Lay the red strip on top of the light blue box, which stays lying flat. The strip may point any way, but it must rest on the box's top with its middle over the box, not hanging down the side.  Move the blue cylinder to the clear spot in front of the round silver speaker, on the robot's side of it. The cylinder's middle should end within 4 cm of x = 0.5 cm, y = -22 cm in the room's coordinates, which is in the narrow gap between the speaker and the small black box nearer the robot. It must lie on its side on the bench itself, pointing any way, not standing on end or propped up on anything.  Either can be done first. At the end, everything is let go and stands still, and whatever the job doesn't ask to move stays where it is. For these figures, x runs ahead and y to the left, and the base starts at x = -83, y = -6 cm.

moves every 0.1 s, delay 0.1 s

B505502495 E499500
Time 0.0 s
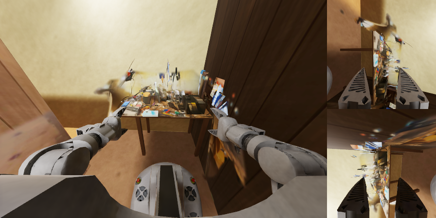C530 R569583361500535594499594465119e544592209 L446583361500534594501406534119e449593204 E500530

B509504489
B514506484
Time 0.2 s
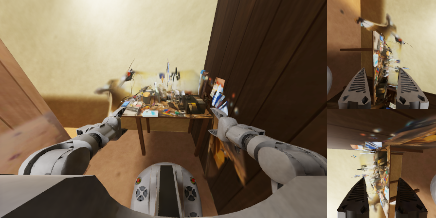C530 R570583361500535594499594465119e543592209 L446583361501534594501406534119e448593204 E500530

B517507482
B519508481
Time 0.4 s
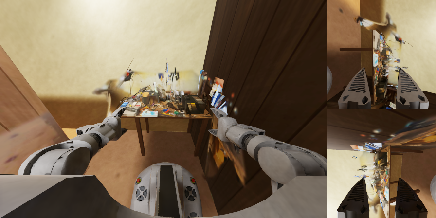C531 R569581358499535594499594465119e544590206 L445580357500534594501406534119e449590200 E500530

B520509481
B520509481
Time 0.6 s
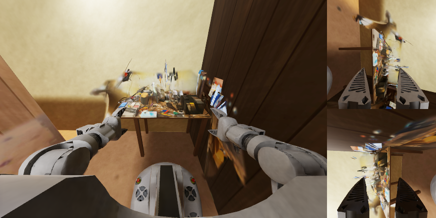C531 R569581359499535594499594465119e544590206 L445580357500534594501406534119e449590200 E500530

B520509481
B520509481
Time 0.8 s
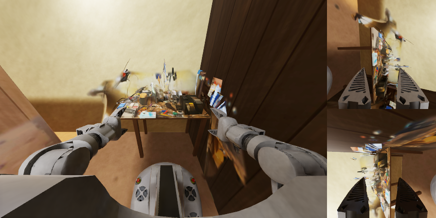C530 R567579359500535594499594465119e541587207 L443578359501534594501406534119e445588202 E500530

B520509480
B520509480
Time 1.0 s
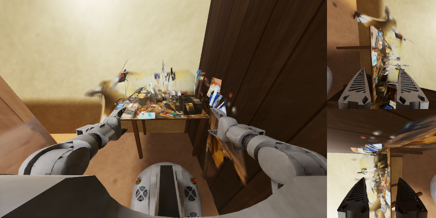C530 R569580360501535594499594465119e542589208 L445580360501534594502406534119e447590204 E500530

B520509480
B520509481
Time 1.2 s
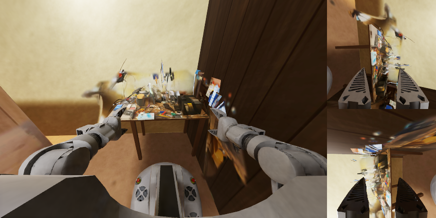C530 R571577360500535594499594465119e545585208 L447576360501534594501406534119e450586203 E500530

B520509481
B520509481
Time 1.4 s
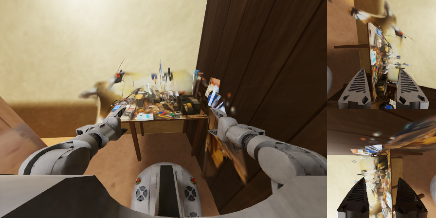C530 R568581359501535594499594465119e541589207 L444580360501534594502406534119e445590203 E500530

B520509481
B520509481
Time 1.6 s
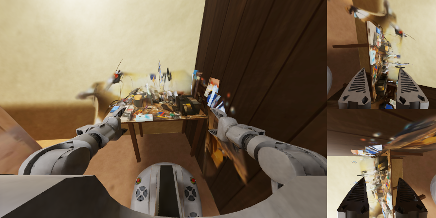C530 R565582360501535594498594465119e537591208 L441581361502534594502406534119e442592204 E500530

B520509481
B520509480
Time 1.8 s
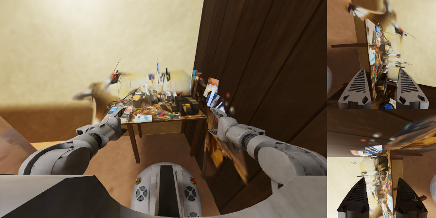C530 R569579359501535594498594465119e542587208 L445578361502534594502406534119e446588204 E500530

B520509480
B520509480
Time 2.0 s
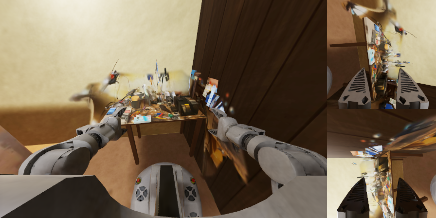C529 R569578359501535594499594465119e542587208 L445577360501534594502406534119e446588203 E500530

B520510481
B520510481
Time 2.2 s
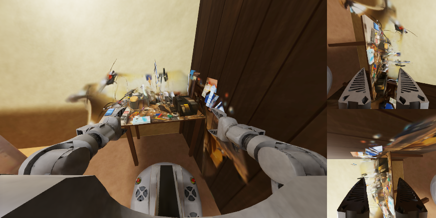C530 R567583360501535594498594465119e539592208 L443582361501534594502406534119e444593204 E500530

B520510481
B520509481
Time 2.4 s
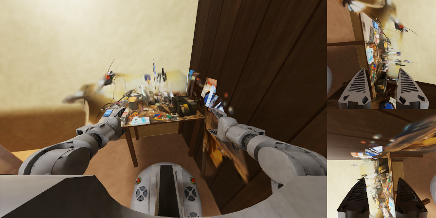C530 R569580359500535594499594465119e543589207 L445580359501534594501406534119e448590202 E500530

B520509480
B520509480
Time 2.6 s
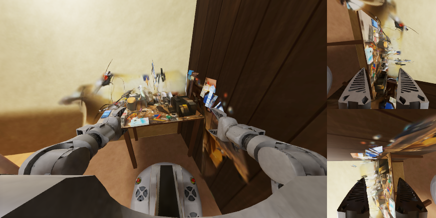C530 R567583355500535594499594465119e542591202 L443582354500534594501406534119e446592197 E500530

B520509480
B520509481
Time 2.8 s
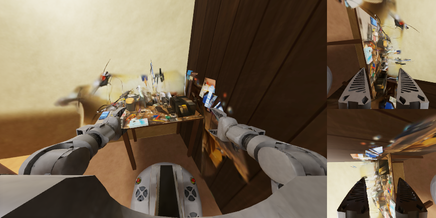C530 R572579359500535594499594465119e546588207 L448579359501534594501406534119e451589202 E500530

B520509481
B520509481
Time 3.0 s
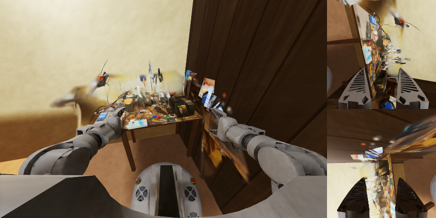C530 R572586358501535594498594465119e545594207 L448585359501534594502406534119e449595202 E500530

B520510481
B520510481
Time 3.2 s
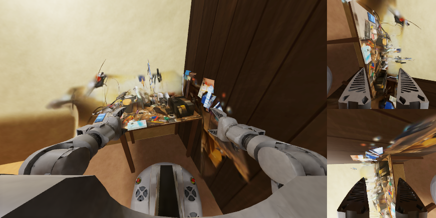C530 R571580366499535594499594465119e547589214 L447580365500534594501406534119e452590208 E500530

B520510481
B520509481
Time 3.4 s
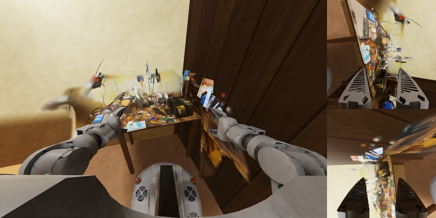C530 R569580359500535594499594465119e542589207 L445580360501534594501406534119e447590203 E500530

B520509480
B519509480
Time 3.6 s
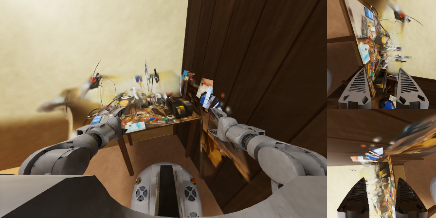C530 R568580360500535594499594465119e542588208 L445579361501534594502406534119e447589204 E500530

B519509480
B519510481
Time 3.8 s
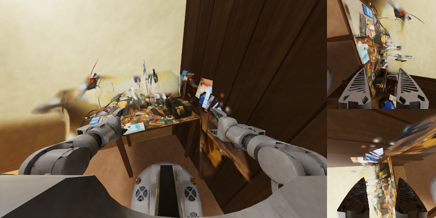C530 R568581360501535594499594465119e541589208 L444580361501534594502406534119e446590204 E500530

B519510481
B520510481
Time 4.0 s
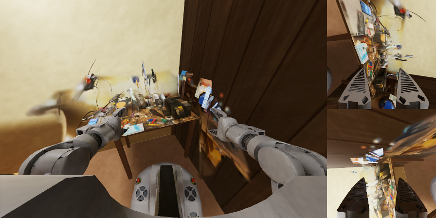C530 R571584362500535594499594465119e544593210 L447584362501534594502406534119e449594205 E500530

B520510481
B520509481
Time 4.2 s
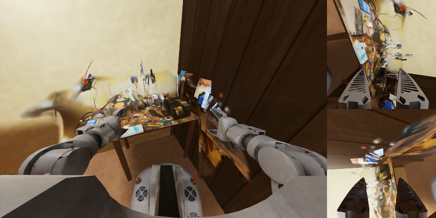C530 R571578361501535594498594465119e543586209 L447577362502534594502406534119e448587205 E500530

B520509481
B520509481
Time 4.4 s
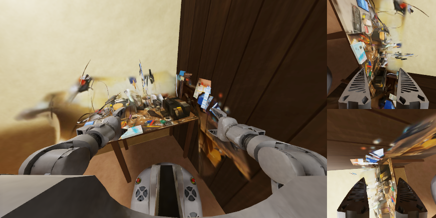C530 R568581358501535594498594465119e541589206 L444580359502534594502406534119e446590202 E500530

B520509480
B520509480
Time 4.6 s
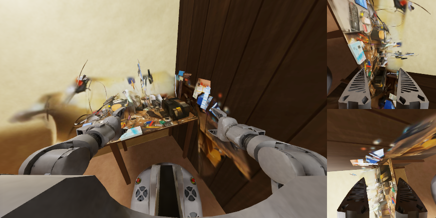C529 R570580359500535594499594465119e544588207 L446579358500534594501406534119e449589201 E500530

B520509480
B520509481
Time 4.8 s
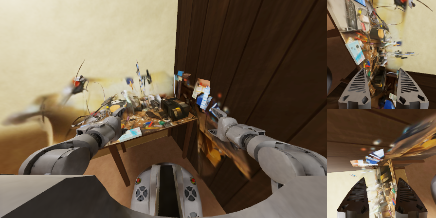C529 R568579361500535594499594465119e542588209 L444579361500534594501406534119e447589204 E500530

B520508481
B520508481
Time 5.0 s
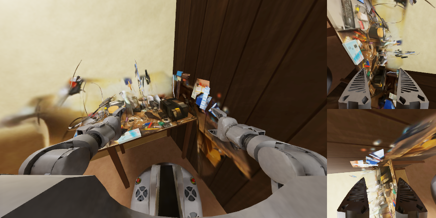C530 R566580361501535594498594465119e539588210 L442579362501534594502406534119e444589205 E500530

B520508481
B520508480
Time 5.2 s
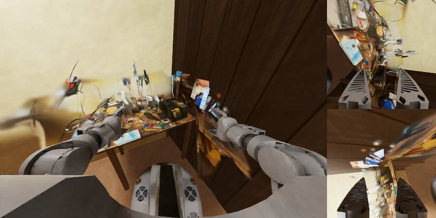C530 R571581361501535594499594465119e544590209 L447580362501534594502406534119e449591205 E500530

B520507481
B520507480
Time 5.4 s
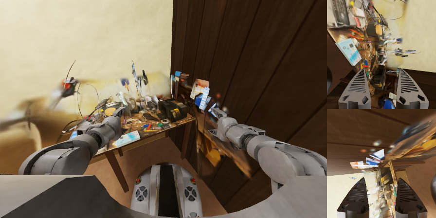C530 R572576362502535594498594465119e543585211 L448575364502534594502406534119e448585207 E500530

B521507481
B521507481
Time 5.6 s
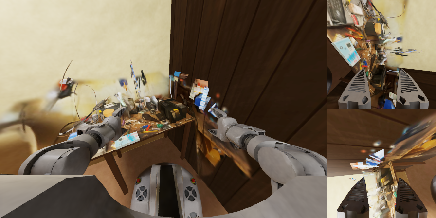C530 R570581359500535594499594465119e544590207 L446580359501534594501406534119e449590202 E500530

B521507481
B521507481
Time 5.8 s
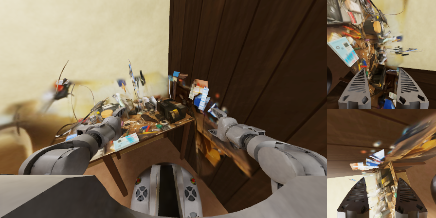C530 R568581360501535594499594465119e541589208 L444580361501534594502406534119e446590204 E500530

B521506480
B521506480
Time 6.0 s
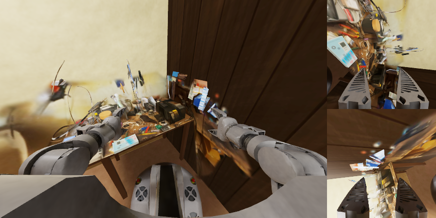C530 R571580361501535594499594465119e544589209 L447580361501534594502406534119e449590204 E500530

B521506480
B521507481
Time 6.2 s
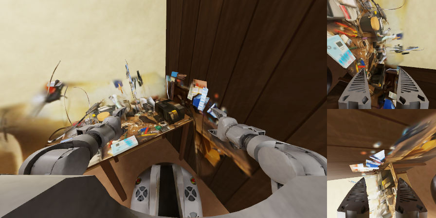C530 R569579359500535594499594465119e543588207 L445579359501534594501406534119e447589202 E500530

B521507481
B521507481
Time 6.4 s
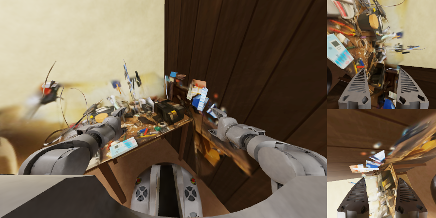C531 R569582360500535594499594465119e543591208 L446582360501534594501406534119e448592203 E500530

B521507481
B521507481
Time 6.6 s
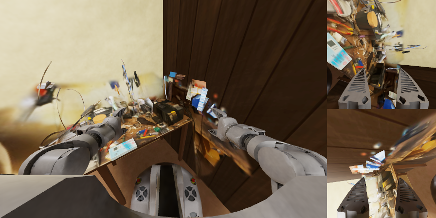C530 R568584361501535594499594465119e541592209 L444583361501534594502406534119e446593205 E500530

B521507481
B521507480
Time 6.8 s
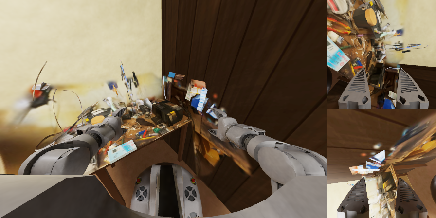C530 R566576363500535594499594465119e540585211 L443576363501534594501406534119e445586207 E500530

B521507480
B521507480
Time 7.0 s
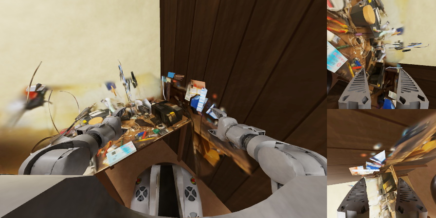C530 R571580359501535594499594465119e544588207 L447579360501534594502406534119e449589203 E500530

B521507481
B521507481
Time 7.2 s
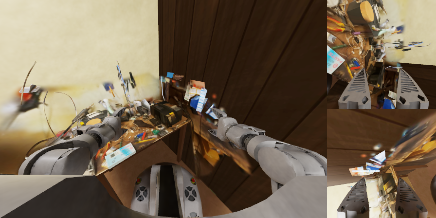C529 R571576362500535594499594465119e544584210 L447575362501534594501406534119e449585206 E500530

B521507481
B521507481
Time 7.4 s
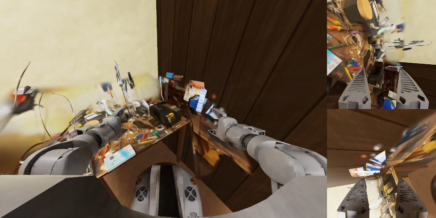C530 R570581358501535594498594465119e542589207 L446580360502534594502406534119e447590203 E500530

B520507481
B520507481
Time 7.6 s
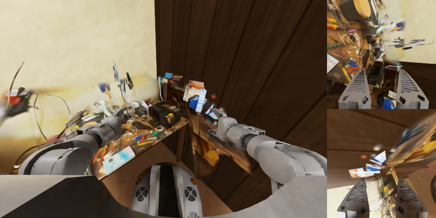C530 R572578357500535594499594465119e546587205 L448577357501534594501406534119e450588200 E500530

B516506486
B511504492
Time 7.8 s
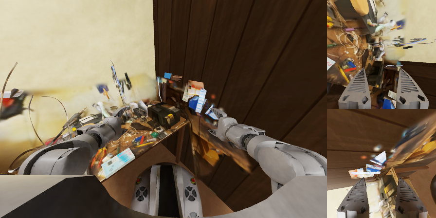C530 R567577357501535594499594465119e540586205 L443576358501534594502406534119e445587201 E500530

B507502496
hold
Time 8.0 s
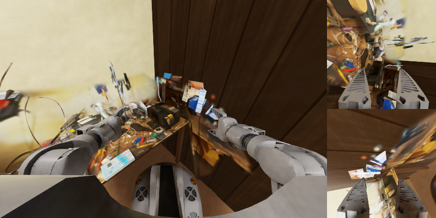C530 R567579357500535594499594465119e541588205 L443579357501534594501406534119e446589200 E500530

hold
hold
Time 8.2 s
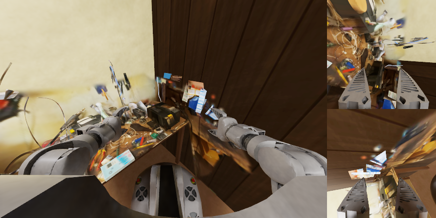C530 R567579357500535594499594465119e542588205 L444579357501534594501406534119e446589200 E500530

hold
L502506501497504504460
L504512503494509507460
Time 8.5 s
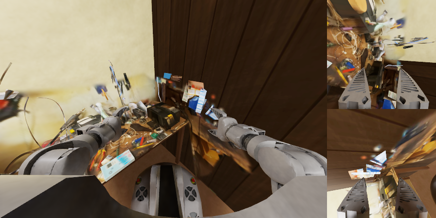C530 R567579357500535594499594465119e542588205 L443579357501535594502406535109e445589200 E500530

L506509504495509507460e456504518
L506507505495509508460e426490517
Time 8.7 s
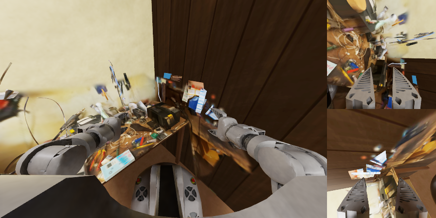C530 R567579357500535594499594465119e542588205 L444582357505539592509408538071e438590203 E500530

L505511504494511509461
L504511503495510509484e418466520
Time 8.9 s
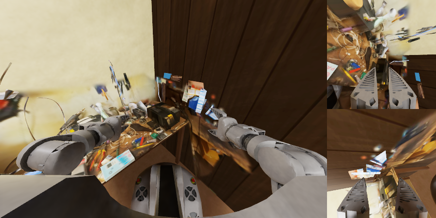C530 R567579357500535594499594465119e542588205 L445584358509543590515410541036e423587206 E500530

L505512503494509508500e430460522
L506515502493511509500
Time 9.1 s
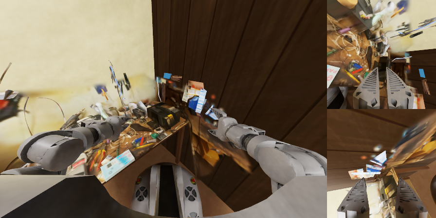C530 R567579357500535594499594465119e542588205 L446586358513546588523413543026e407581210 E500530

L504513502494509509500
L504511503494509508500e460462525
